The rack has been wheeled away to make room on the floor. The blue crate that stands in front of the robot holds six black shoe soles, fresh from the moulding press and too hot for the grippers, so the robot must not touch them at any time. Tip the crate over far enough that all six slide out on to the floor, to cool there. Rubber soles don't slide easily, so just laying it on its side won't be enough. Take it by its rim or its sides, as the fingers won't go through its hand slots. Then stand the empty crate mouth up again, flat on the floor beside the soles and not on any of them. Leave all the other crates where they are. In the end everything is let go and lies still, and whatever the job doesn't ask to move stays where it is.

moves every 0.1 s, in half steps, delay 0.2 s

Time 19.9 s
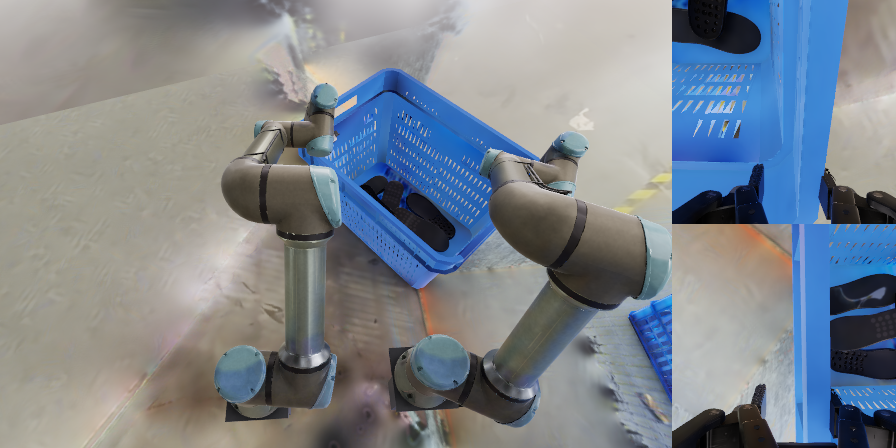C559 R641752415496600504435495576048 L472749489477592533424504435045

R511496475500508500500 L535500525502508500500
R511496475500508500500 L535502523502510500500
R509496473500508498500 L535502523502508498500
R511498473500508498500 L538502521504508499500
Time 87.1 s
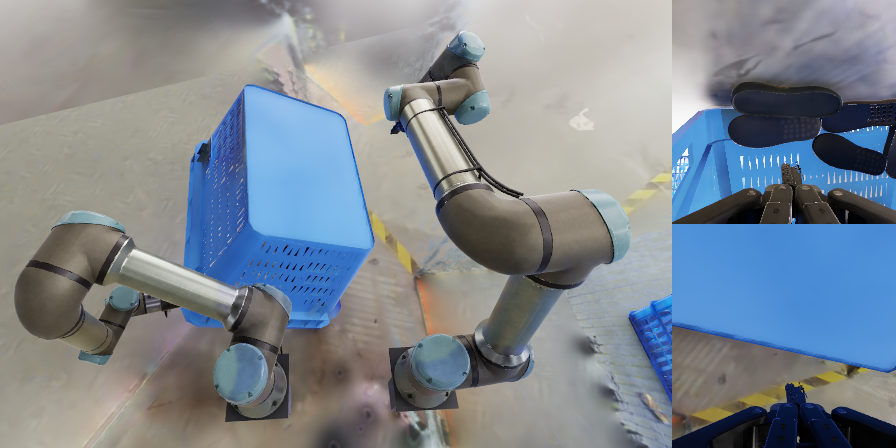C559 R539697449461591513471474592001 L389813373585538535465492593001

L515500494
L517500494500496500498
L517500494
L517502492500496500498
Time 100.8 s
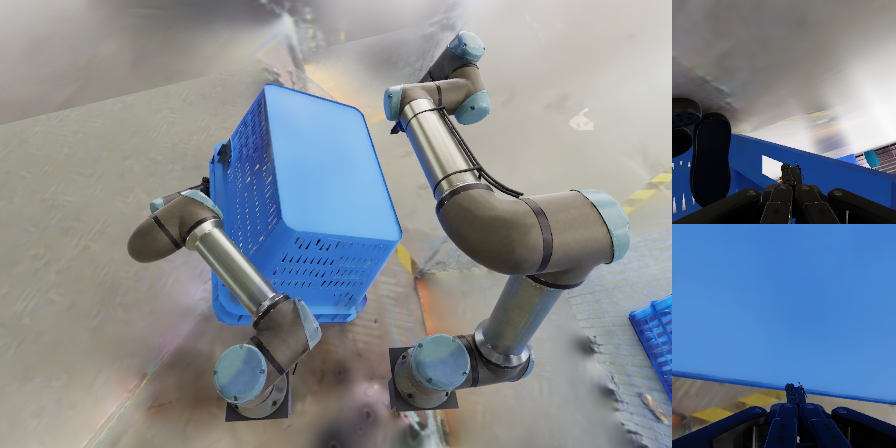C559 R539697449461591513471474592001 L382815494559541569436471571001

L513502512500504500498
L513500512
L513502512
L511500507
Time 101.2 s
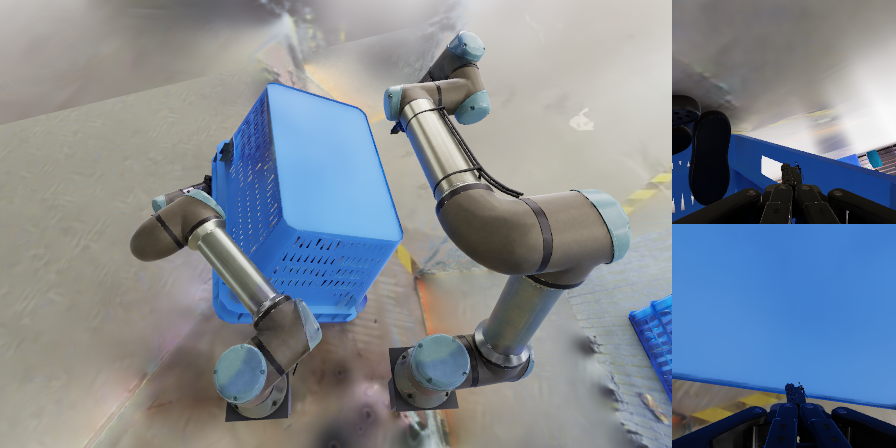C559 R539697449461591513471474592001 L384816496561541568438471573001

L508502503
L504502500
hold
hold
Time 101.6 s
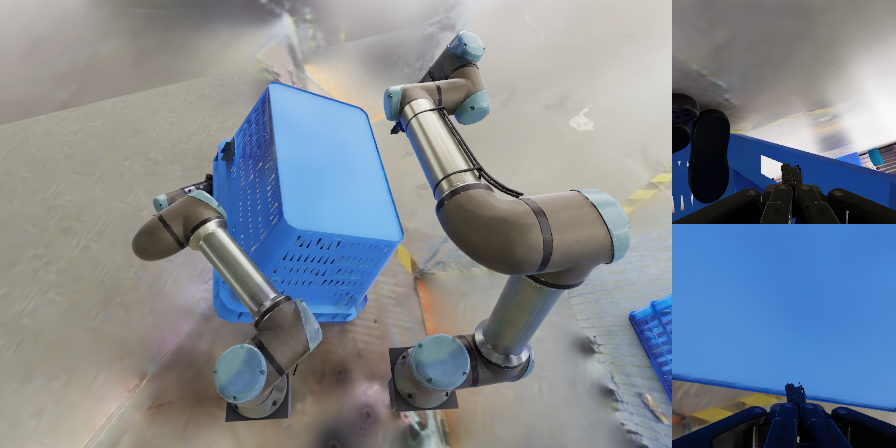C559 R539697449461591513471474592001 L384815497561541568438471573001

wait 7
L508500503498502500498
L511500507
L513500512500504500498
L512498514
L511500511
L513500512500502500498
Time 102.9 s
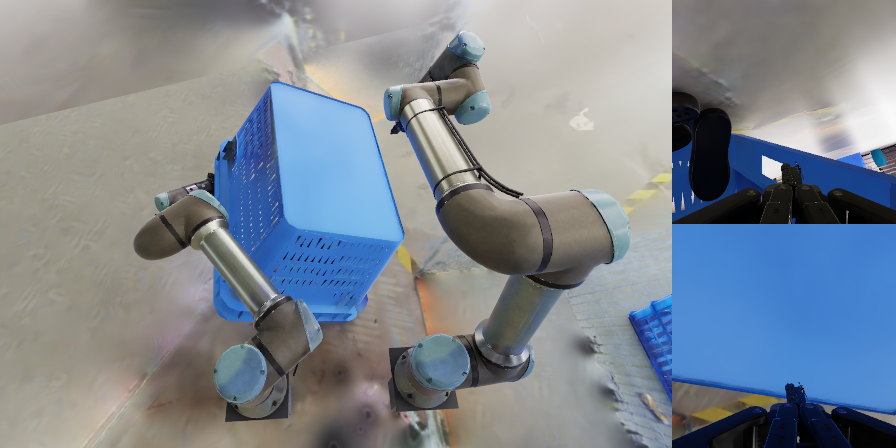C559 R539697449461591513471474592001 L386816499562541567439471574001

L515500512
L515500512500504500498
L515500510
L513502510500504500498
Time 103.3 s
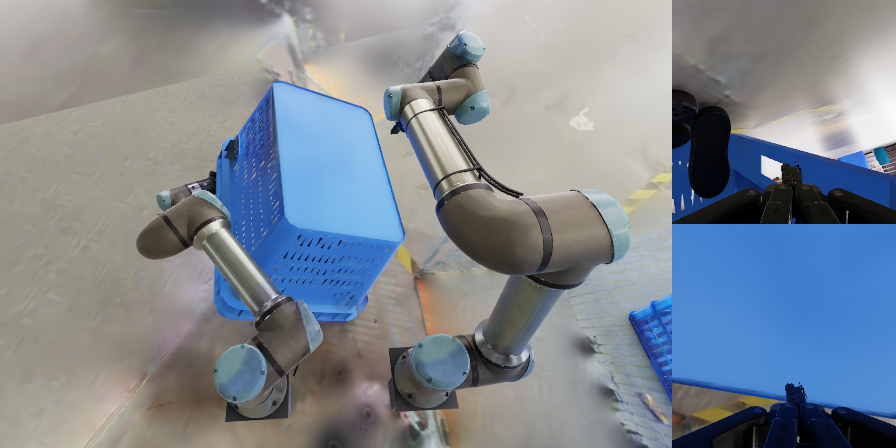C559 R539697449461591513471474592001 L388815501563541566440471574001

L513500512
L515502512500504500498
L515500512
L515500512
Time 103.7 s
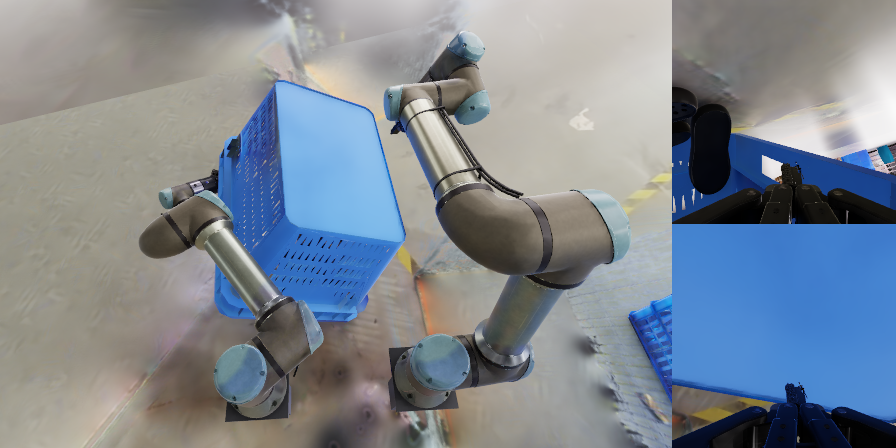C559 R539697449461591513471474592001 L390815503564541565441471575001

L515500512498502500498
L515502512
L513502510500504500498
L513500510
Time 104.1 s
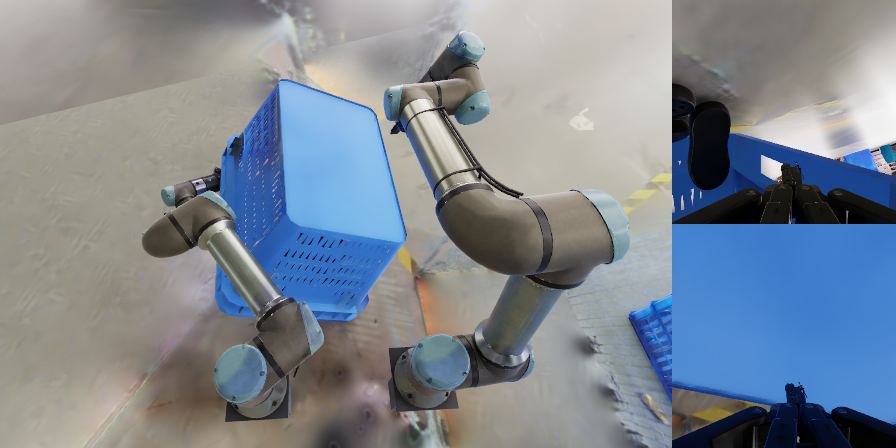C559 R539697449461591513471474592001 L393815505565541564442472577001

L515500510500504500498
L515500512
L515502512500504500498
L515502512
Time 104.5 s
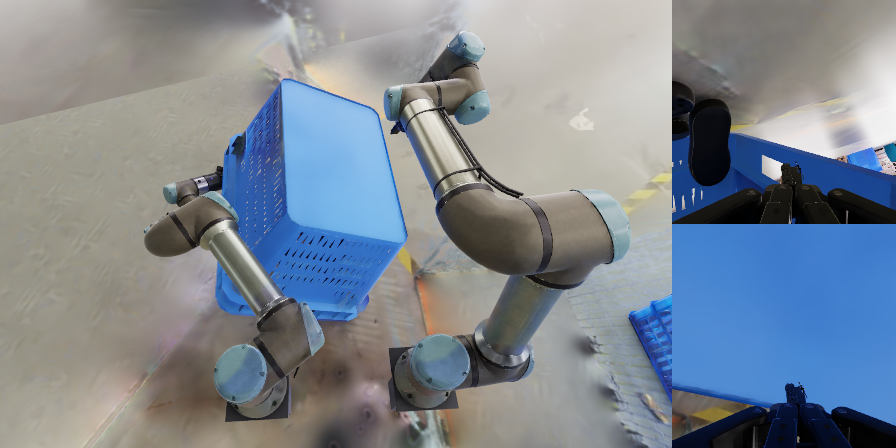C559 R539697449461591513471474592001 L395815507566541563444472578001

L515500510
L515500510500502500498
L515500510
L517502512500504500498
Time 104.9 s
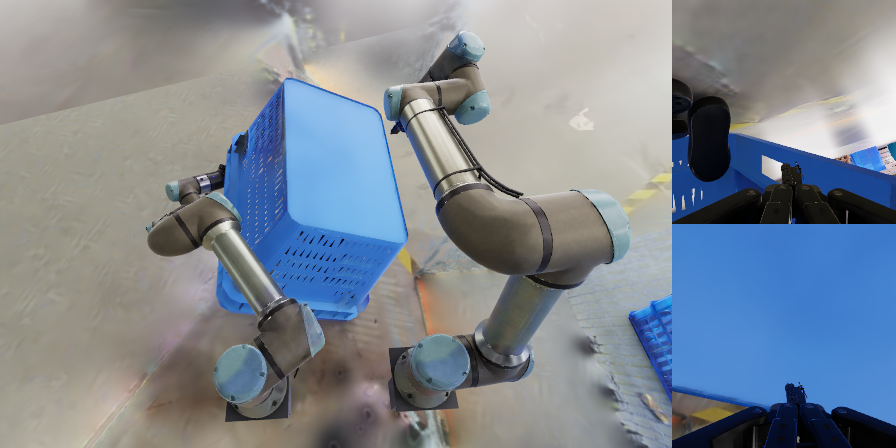C559 R539697449461591513471474592001 L397815508567541562444471578001

L515500512
L515502510500504500498
L515500510
L515500510500504500498
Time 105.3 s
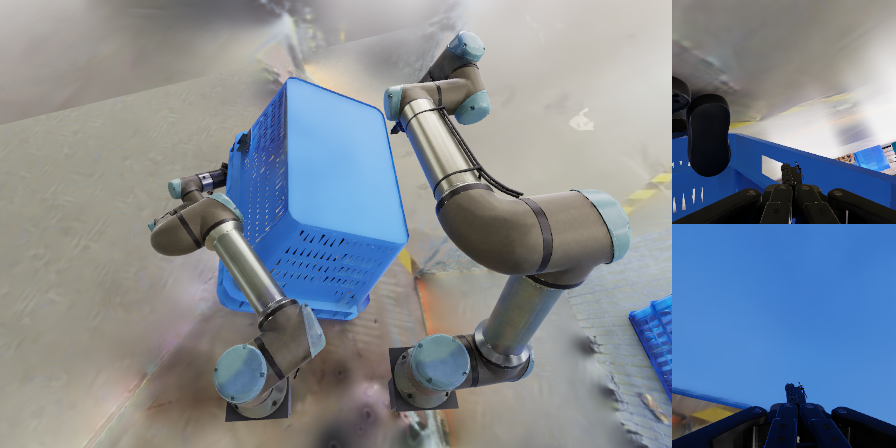C559 R539697449461591513471474592001 L399816510568541561446471579001

L515500510
L515502510
L515500510500502500498
L517500512
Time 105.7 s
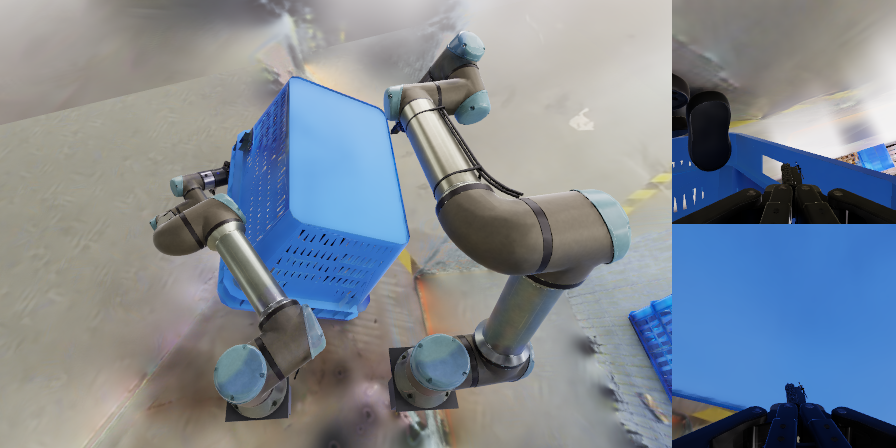C559 R539697449461591513471474592001 L401815512569541560447471580001

L515500510500504500498
L515502510
L515502510500504500498
L517500510
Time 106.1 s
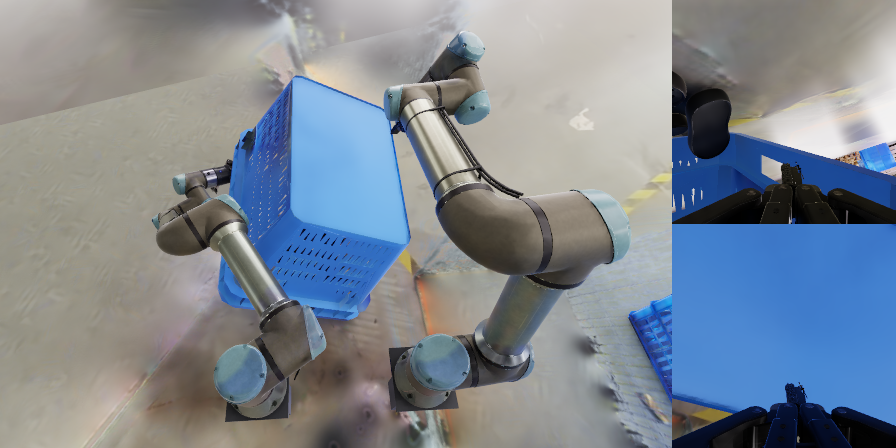C559 R539697449461591513471474592001 L404816514570541559449471581001

L517500510500504500498
L515500510
L515502510
L515500510498502500498
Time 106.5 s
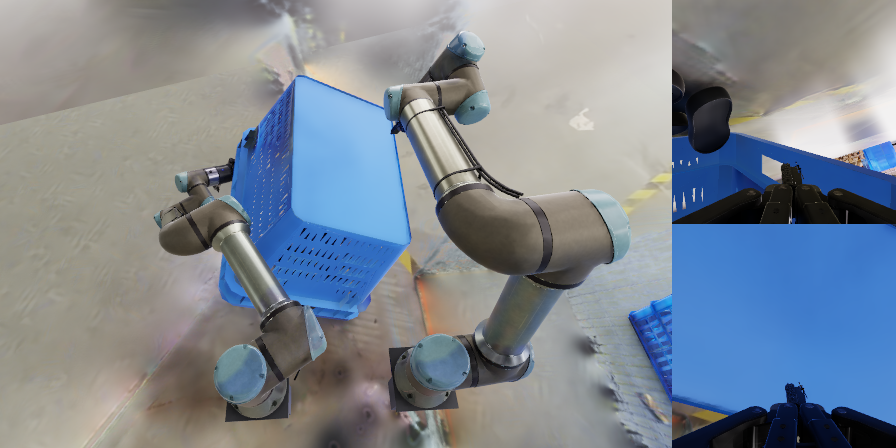C559 R539697449461591513471474592001 L406815516571541558450471582001

L513500508
L511500507
L509500505500502500498
L509500505
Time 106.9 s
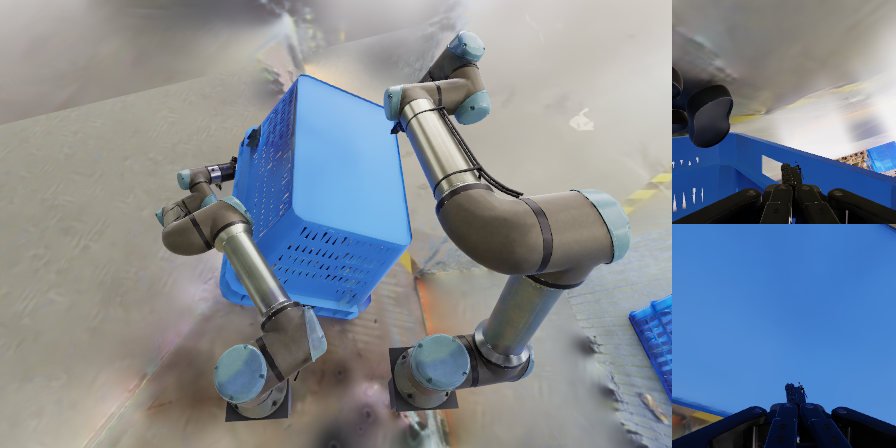C559 R539697449461591513471474592001 L408815517571541557451472582001

L508500503
L504500502
hold
hold
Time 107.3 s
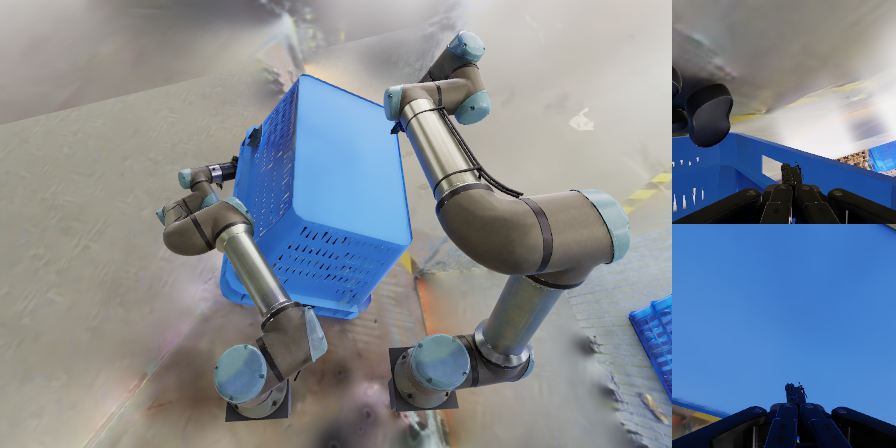C559 R539697449461591513471474592001 L409815518572541556451472583001

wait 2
R498502500 L502492502500496500498
R496506500 L501482504500492500498
R490514499 L510464503500492500498
R486520498500502500500 L520450502
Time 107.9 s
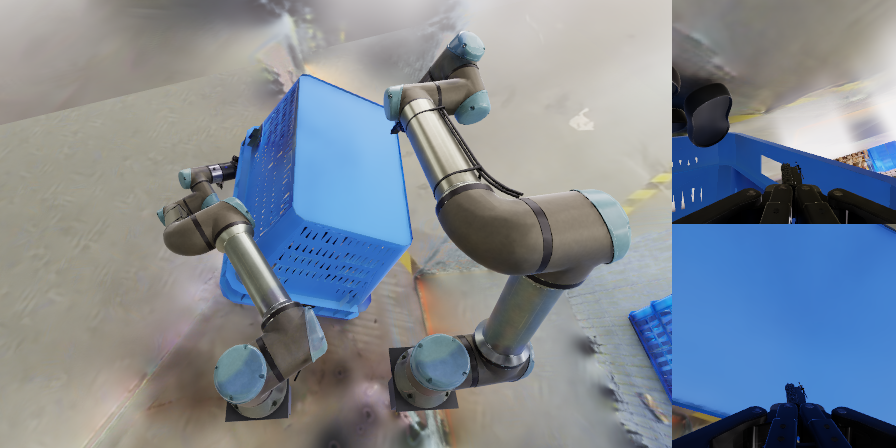C559 R539697449461591513471474592001 L409815518571541557450472582001

R482522498 L526442499
R482522498 L526442499
R482520498498502500500 L526442499
R484522498 L526442499
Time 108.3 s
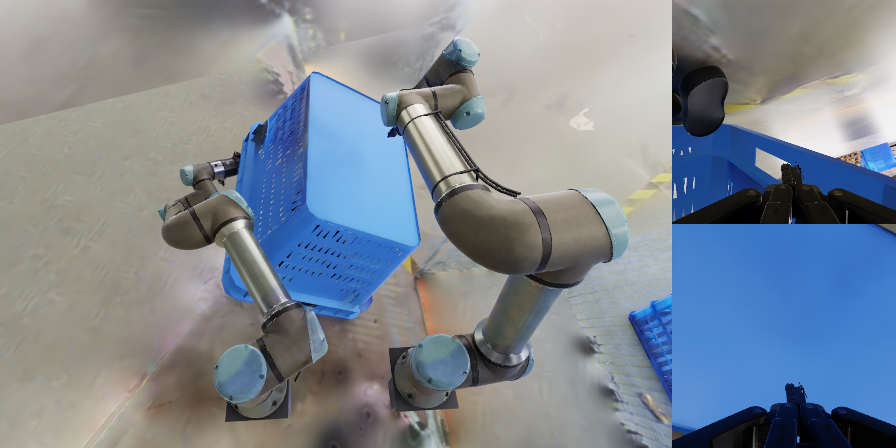C559 R537701449461591513472474592001 L413806518570541559448472581001

R484524498 L526442499
R482524498 L526442499
R486516498 L528444499
R492510499 L528444499
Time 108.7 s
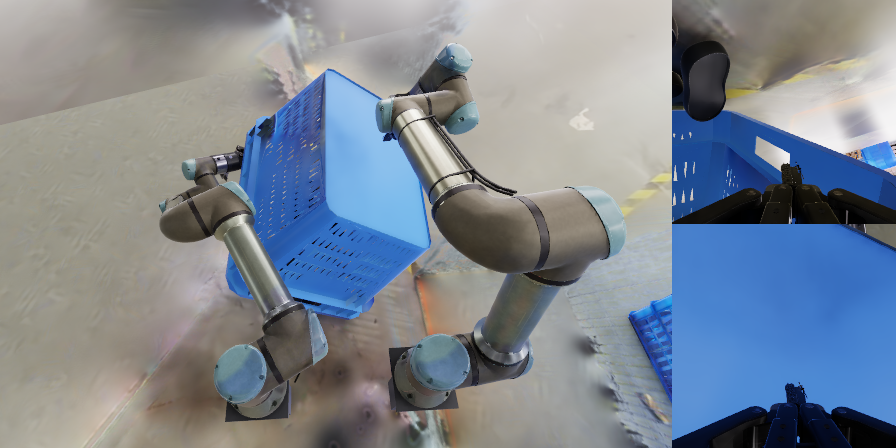C559 R534704449461591513473475593001 L418798518570541559448472581001

R498504500 L528448499
R498504500 L528450499
L526456499
L524460499
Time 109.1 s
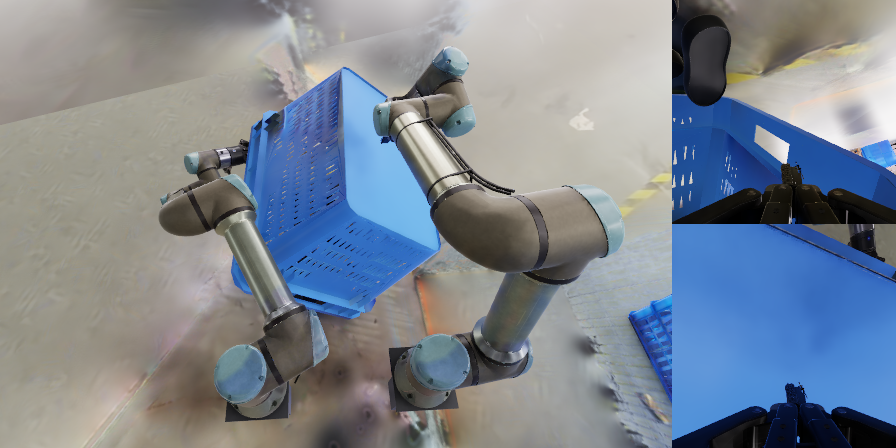C559 R533706449461591513473475593001 L424788517570541559448472581001

L520466500
L520470500
L518474502
L518476502
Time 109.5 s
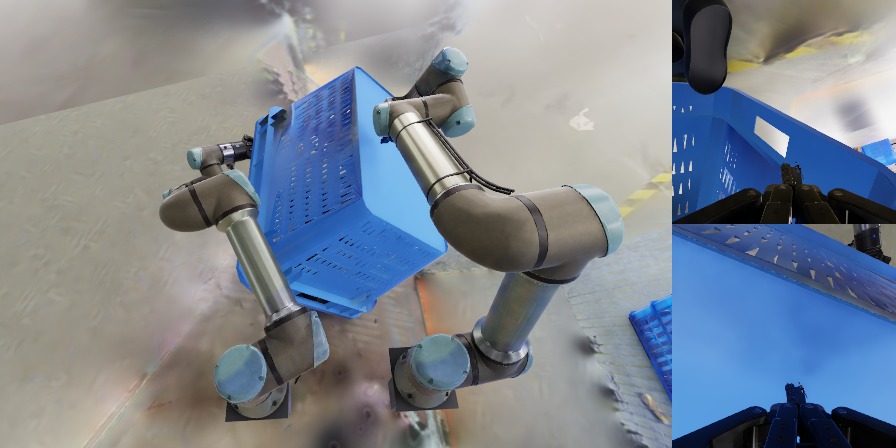C559 R533706449461591513472475593001 L428782517570541559448472581001

R504500500 L516478502
R506500501 L516478500
R516502500500502500500 L516478500
R526502501 L516478500
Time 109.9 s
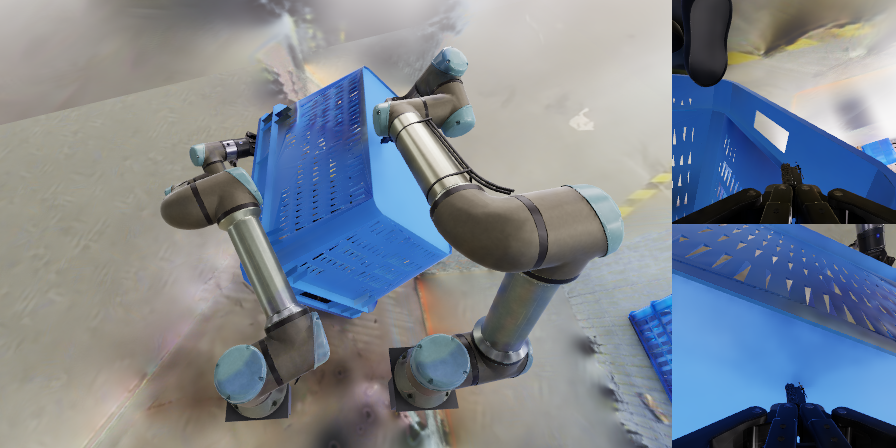C559 R533706449461591513472475593001 L432778517570541559448472581001

R530502500500502502500 L518476502
R530502500 L520476502
R528502499500500504500 L518478502
R530504500 L518478502
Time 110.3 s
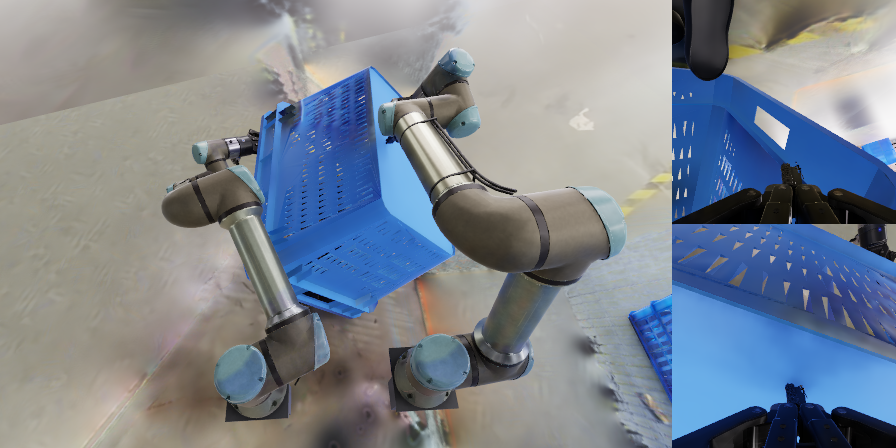C559 R538706449461591513474475593001 L436775518570541559448472581001

R528504499501500504500 L518478502
R530504500 L518478500
R528504501 L518478500
R530504500500502502500 L520478500
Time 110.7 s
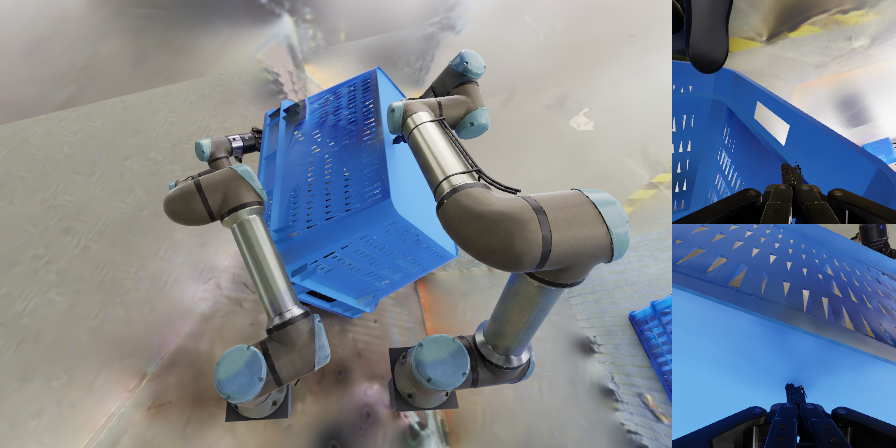C559 R543707449459590514474474593001 L439772518570541559448472581001

R528506499 L514482502
R530506500500502504500 L510486501
R530506502 L502492500
R532508500501500504500 L500496500
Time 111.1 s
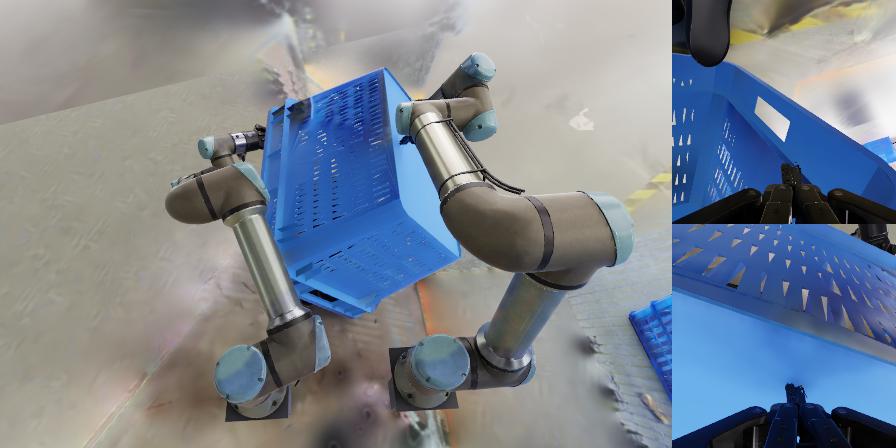C559 R548708449458590515475473593000 L442769518570541559448472581001

R534508500 L498496502
R536508500501502504500 L498498502
R540510501 L496498500
R540510501501502504500 L494502497
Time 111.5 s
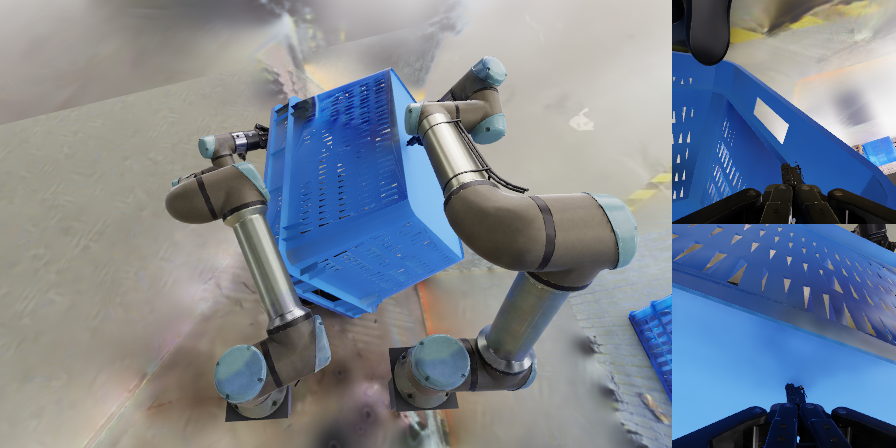C559 R554709449456589515476472593000 L443769518570541559448472581001

R532508502 L483520476
R524506501 L469540456
R520504500500500502500 L470558416498504500498
R526506501 L479562391498508500498
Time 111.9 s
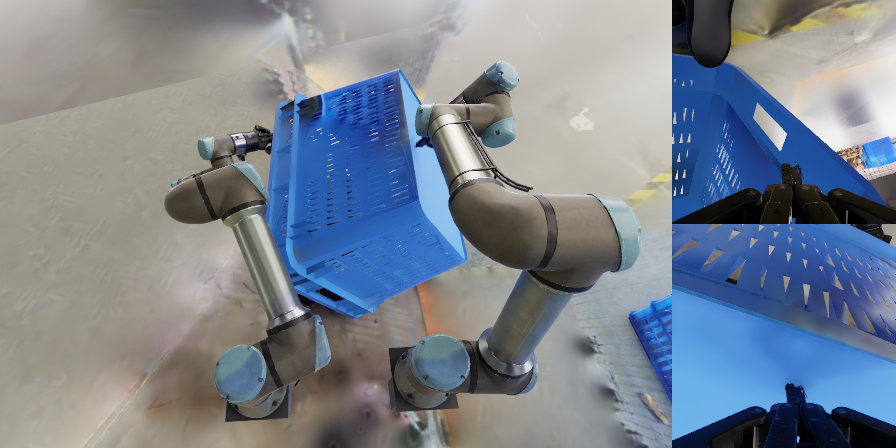C559 R560711449455588516478471593000 L441771515570541559448472581001

R530506502500500504500 L505554364494512499498
R530506500 L522544354492514497498
R530506500501502504500 L537536347490516497498
R530508500 L539536348492518497498
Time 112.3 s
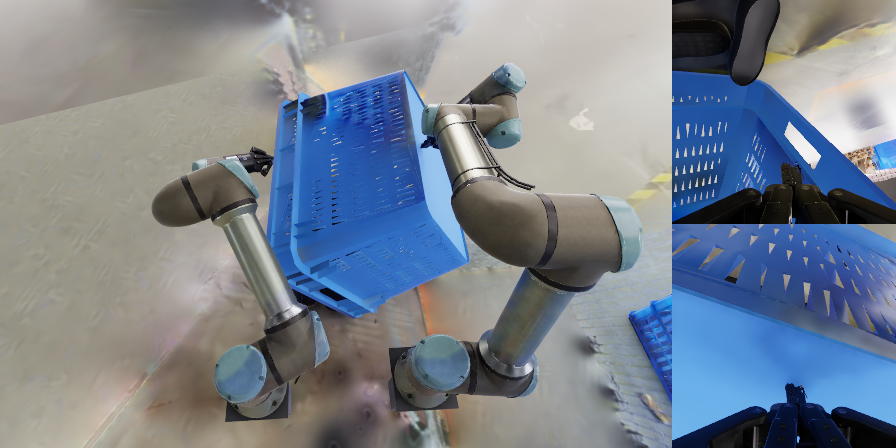C559 R566713450453587516478471593000 L440782491574543553454475585001

R532508502 L541534348492518497498
R530510502500500504500 L541536348492518497498
R530508502 L541536348492516497498
R530510500501502504500 L541536348492516499498
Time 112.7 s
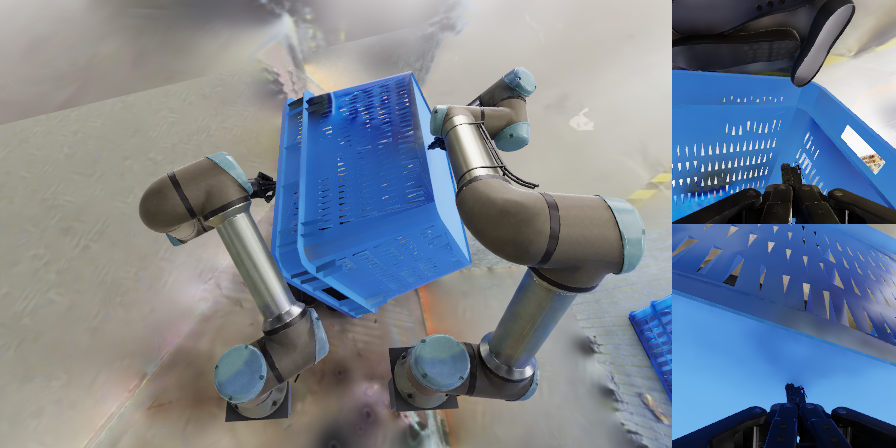C559 R571714450452586517479470593001 L448789463580543541463481591001

R530508500 L541536348490518499498
R530510500 L541536348490518499498
R530510502500500504500 L541536348490518497498
R530510502 L541536348492516497498
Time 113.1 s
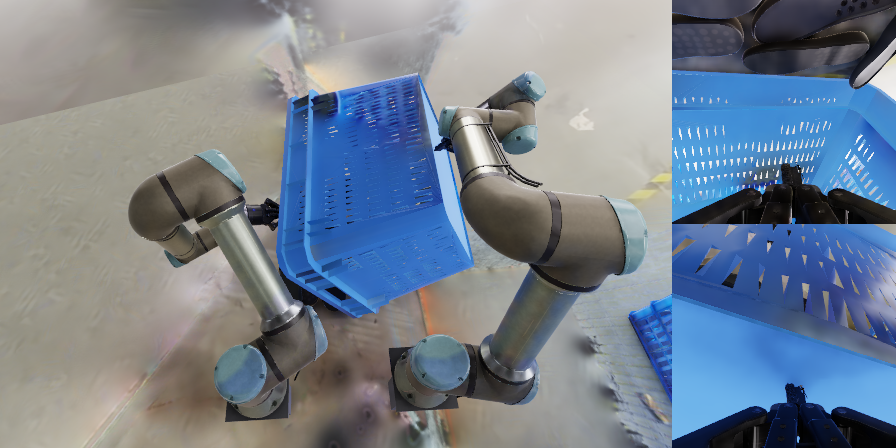C559 R577716450451585518481469593001 L456796435585545529474487596001

R530510502 L541536348490518497498
R528510499502502502500 L541536348490518497498
R528510499 L541536348490518497498
R528510501501502504500 L541536348492516497498
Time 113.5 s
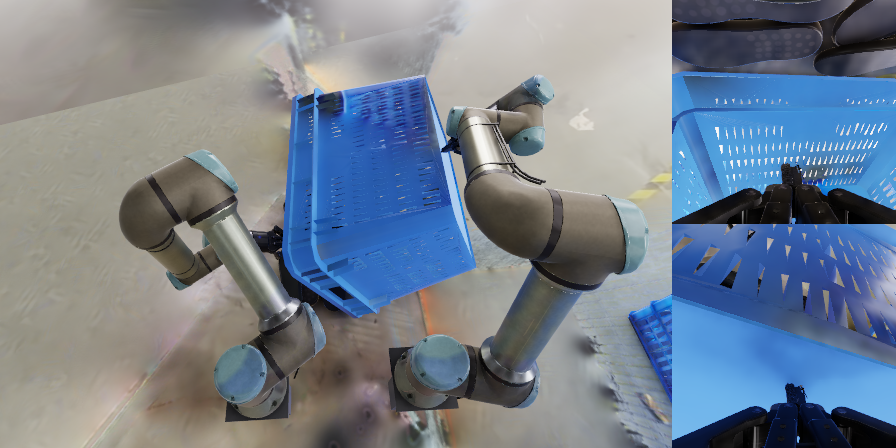C559 R582718450450585518481469593001 L463802410588544519483492598001

R530512502 L543538346490516497498
R530512502501500504500 L543538346490516497498
R528512499 L555544364492516497498
R526510501501500504500 L567550381494514497498
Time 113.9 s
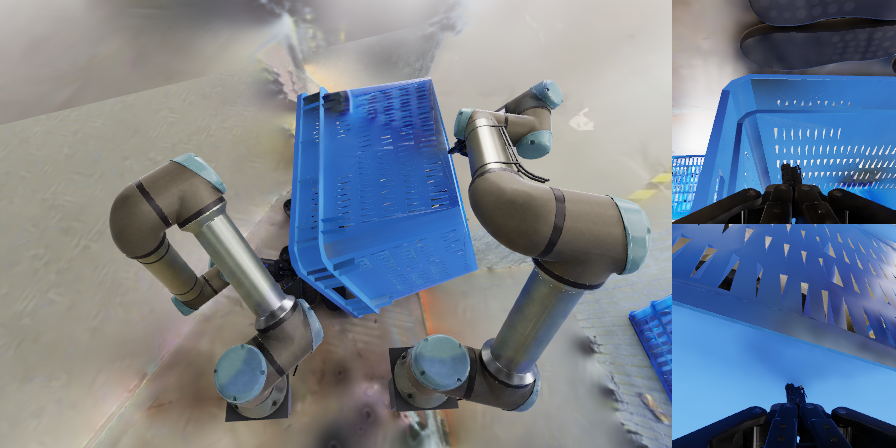C559 R587720450449584519483468593001 L471808382590544506494498600001

R524510501 L592562423494510499498
R524510501 L611568453496506500498
R520510500500502502500 L607564483
R518508500 L590552493
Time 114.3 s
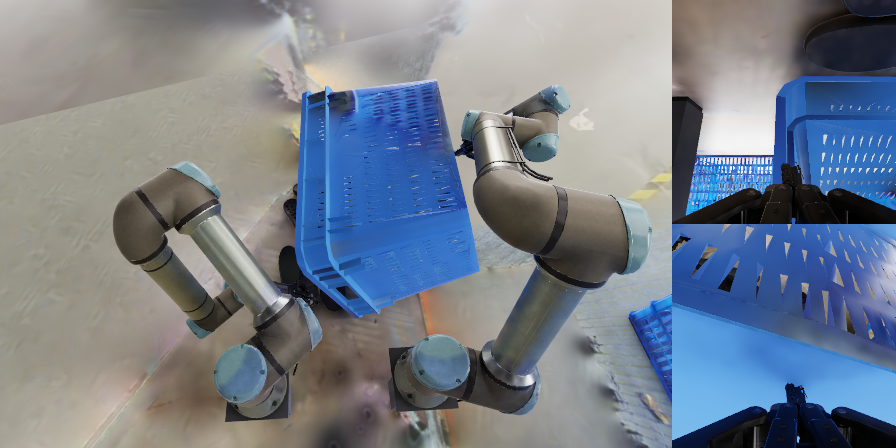C559 R592722450447583520484467593001 L484818363590543498502502600001

R512504501 L561538499
R508504501 L546528500
L522514501
L510506499
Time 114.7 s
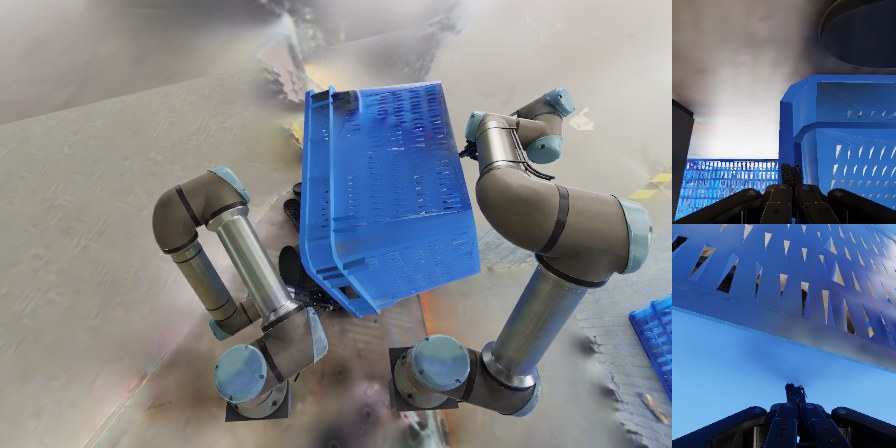C559 R595724450447582520485467593001 L500827361590543497503502600001

hold
hold
R510504501500500504500 L504500500
R518510500 L506500501
R536518500501500506500 L518494502
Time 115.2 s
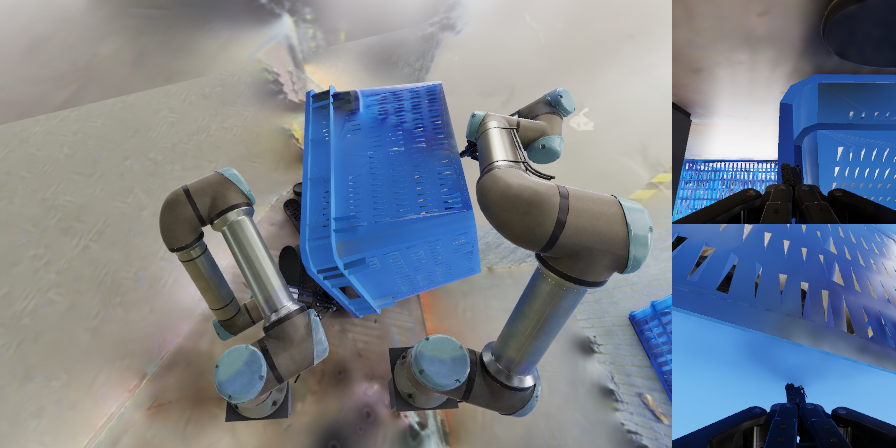C559 R596724450447582520485467593001 L502828361590543497503502600001

R544524499 L526492501
R561534499501502506500 L534488500
R563538500501504506500 L532490502
R566542500501504508500 L530490500
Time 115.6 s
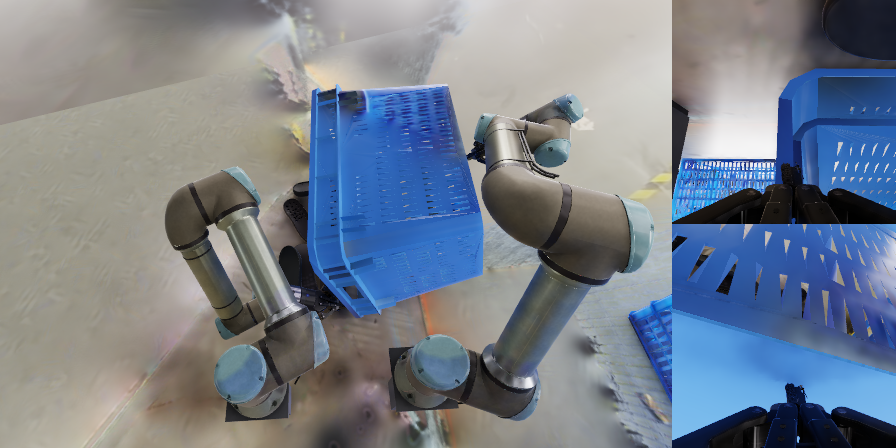C559 R604729450445581521486466593001 L506827362590543497503502600001

R563542500501502508500 L528492501
R559540499501502508500 L526492499
R555540499501502506500 L524494499
R500500500500500500500 L500500500
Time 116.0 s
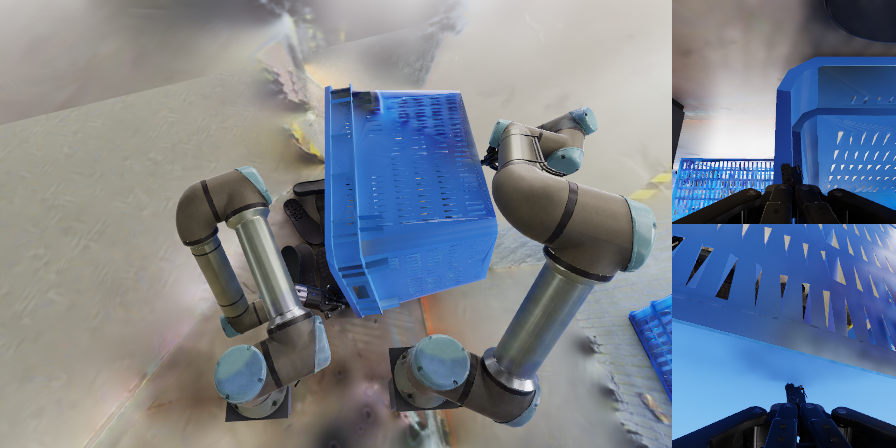C559 R615736450442578523489465593001 L510826362590543497503502600001

R500500500500500500500 L500500500
R492492501 L482504500
R480484498
R472476501
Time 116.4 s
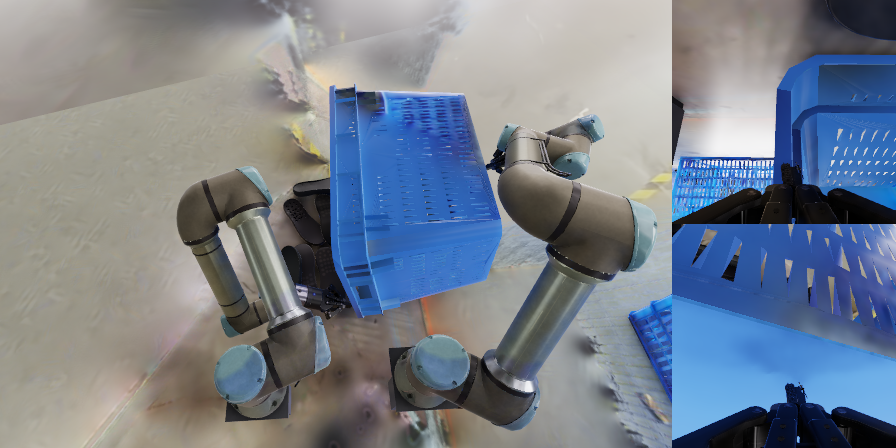C559 R621740450441578524491465593001 L510826362590543497503502600001

R472474501
R494490501
R492492501
R492492501
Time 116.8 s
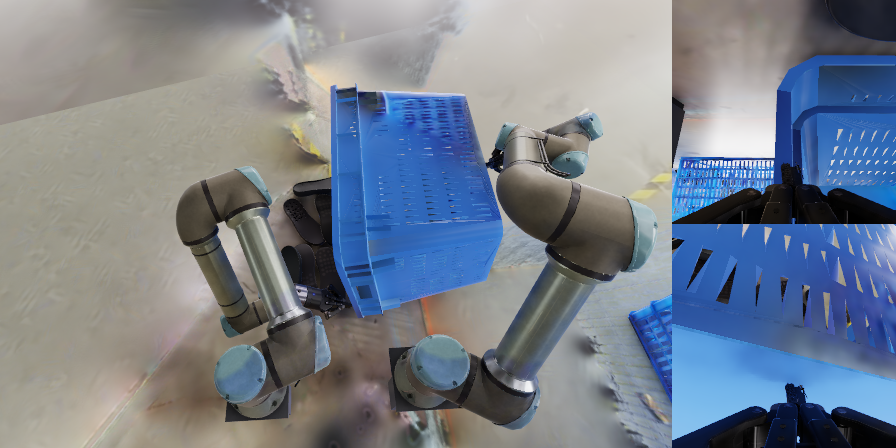C559 R619738450441578524490465593001 L510826362590543497503502600001

R496496501
R496496501
R496496501
R496496501
R496496501
R496496501
R496496501
R496496501 L504498500
R496496501 L508496499
R498498502 L510494499
R502500500501500504500 L510494497
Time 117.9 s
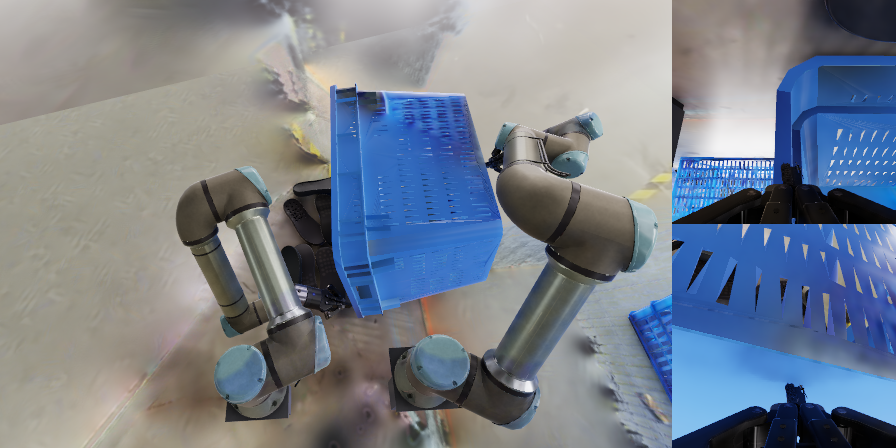C559 R618737450441578524491465593001 L510826362590543497503502600001

R516512500 L512494499
R530524500501500506500 L516494500
R538532501501500506500 L518494500
R538534501501502508500 L518496500
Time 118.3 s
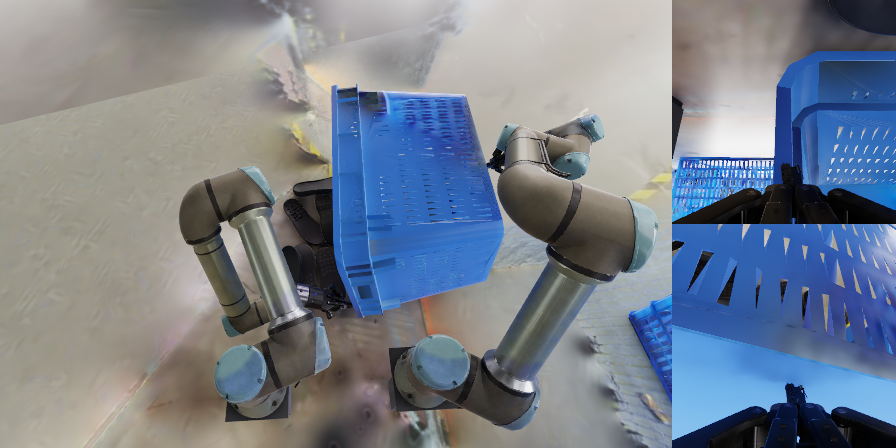C559 R621739450440576524491464593001 L512825362590543497503502600001

R536532500501502506500 L516496498
R534532500 L516496498
R532530500500502504500 L516498498
R530530500499502506500 L516498498
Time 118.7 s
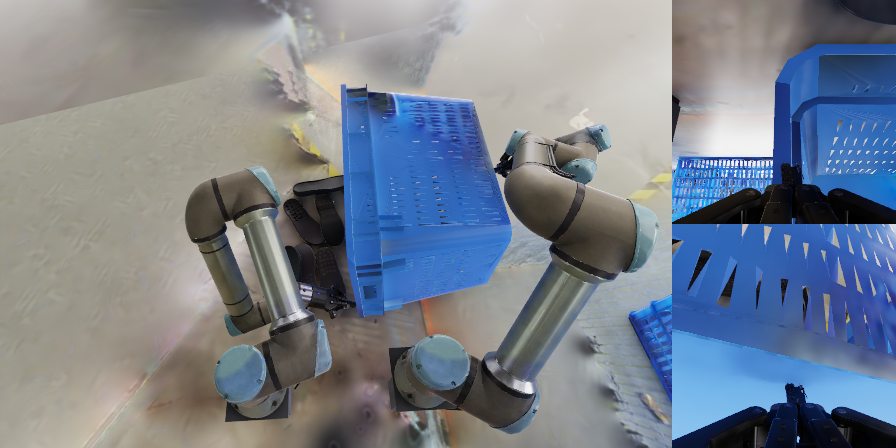C559 R628745450438574525493463593001 L514824362590543497503502600001

R528530499499502506500 L514498498
R526528499501500506500 L514498498
R528530499 L514498498
R528530499501502506500 L514498500
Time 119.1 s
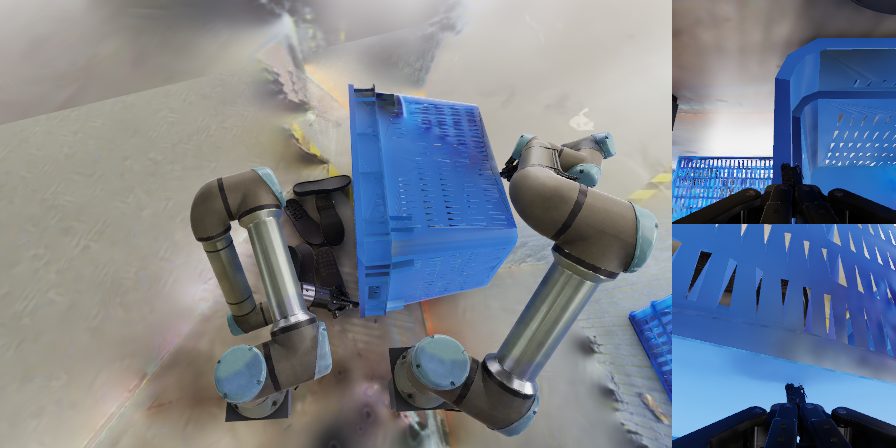C559 R634751450437573526495463593001 L516824362590543497503502600001

R526530499 L514500500
R526530499 L512500499
R526530499500502504500 L514498500
R526530499499502506500 L514496498
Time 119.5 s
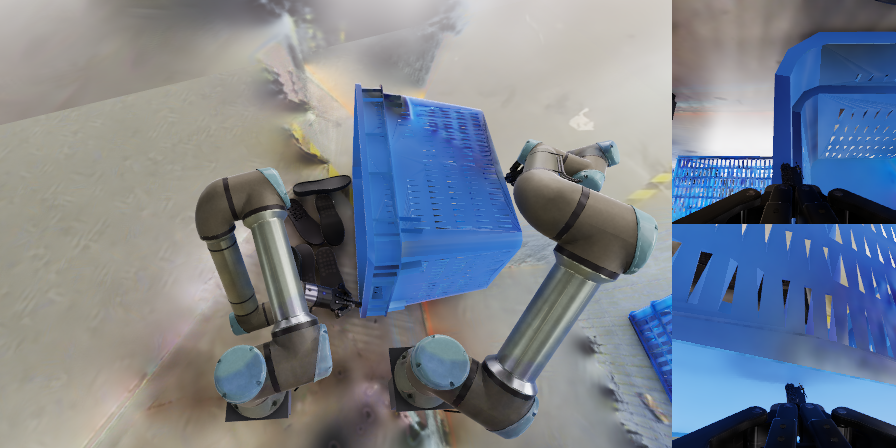C559 R640757450435571527497462592001 L519824362590543497502502600001

R528528499499502506500 L514494498
R500500500500500500500 L500500500
R500500500500500500500 L500500500
R494494499 L492502501
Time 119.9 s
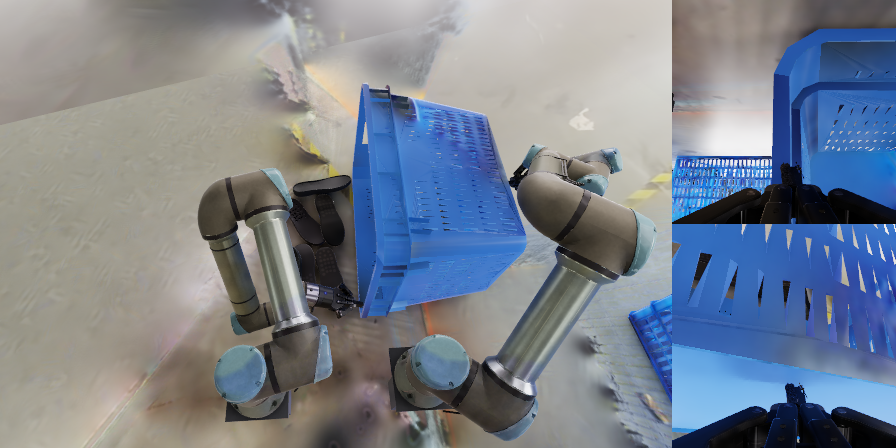C559 R645762450434570528499462593001 L521824362590543497503502600002

R498496502
R492490501
R492492501
R496494501
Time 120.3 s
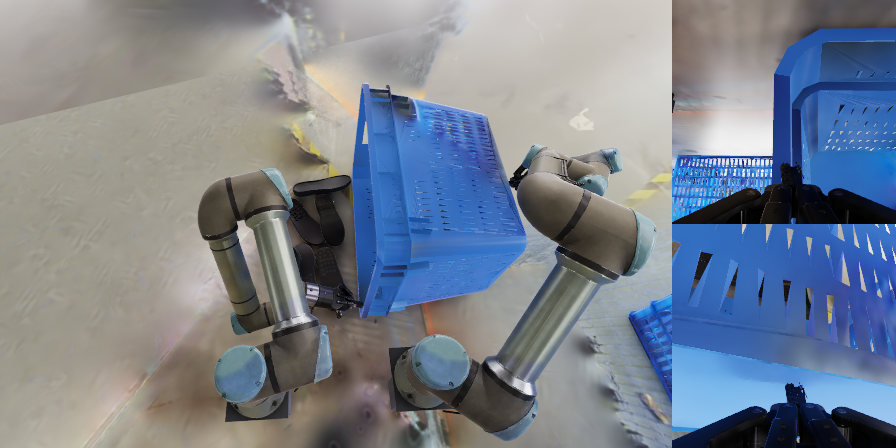C559 R644761450434570528499462593001 L520824362590543497503502600002

R496494501
R496494501
R496494501
R496494501
R496494501
R496496501
R502500502 L502500500
R508506503500502502500 L506498499
R518516502 L510496499
R526524499501502504500 L512494498
R528526499501502504500 L512494498
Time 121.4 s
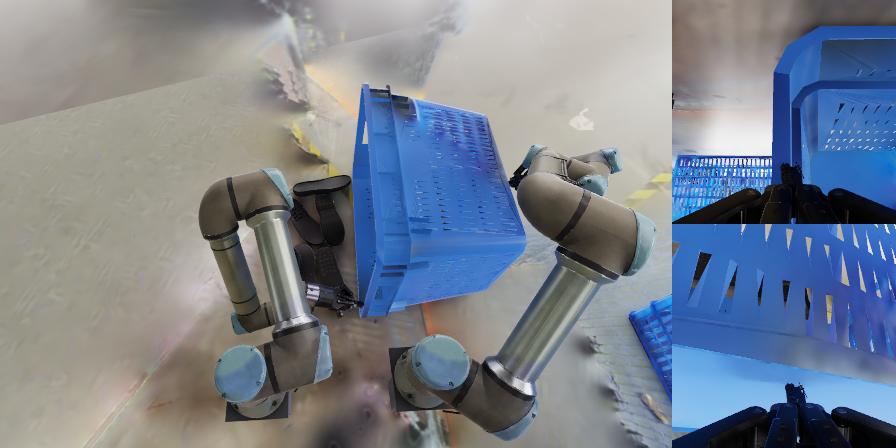C559 R645762450434570528500463593001 L520823362590543497503502600002

R528526499501502506500 L512494499
R524526499 L512496501
R524526499501502504500 L512496501
R522524501500502504500 L512496501
